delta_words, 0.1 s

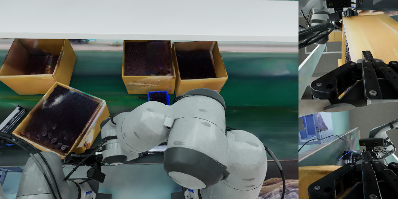R -358 799 132, -98 16 -14, -18 -98 9, 0. L -570 798 225, 99 12 -12, -12 99 0, 1. Camera 942, 3 87 50, 100 -3 0

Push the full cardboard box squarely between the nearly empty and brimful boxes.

R right 10 up 4 away 20 tipaway 1 cw 2 open 1 L right 8 up 6 away 18 tipaway 1 ccw 2 tipright 1 close 1
